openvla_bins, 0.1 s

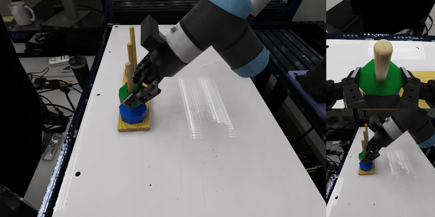R -80 -40 468, -70 53 48, -7 -72 69, 56. Camera 411, 0 -69 -72

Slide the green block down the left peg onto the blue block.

128 129 129 128 128 128 46
